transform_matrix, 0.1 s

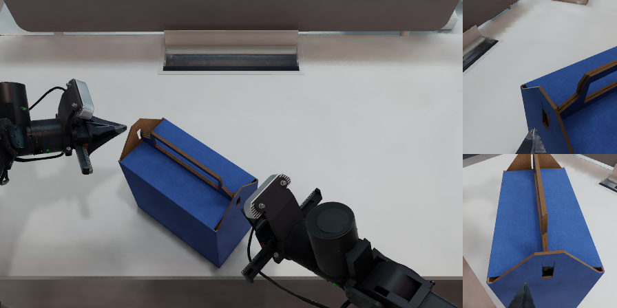R 280 -11 241, 60 68 -43, 75 -66 0, 0. L 452 221 232, 38 -86 -34, -91 -41 0, 0. Camera -3 10 867, 53 1 -85, 1 -100 -1
right matrix: 0.284 0.751 0.596 0.280 0.323 -0.660 0.678 -0.011 0.903 0.000 -0.430 0.241; gripper: 0.000
left matrix: 0.140 -0.914 0.381 0.452 -0.314 -0.406 -0.858 0.221 0.939 0.000 -0.343 0.232; gripper: 0.000

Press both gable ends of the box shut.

right matrix: 0.279 0.747 0.604 0.285 0.314 -0.665 0.678 -0.009 0.908 0.001 -0.420 0.236
left matrix: 0.138 -0.914 0.381 0.452 -0.314 -0.405 -0.858 0.221 0.939 -0.001 -0.343 0.232
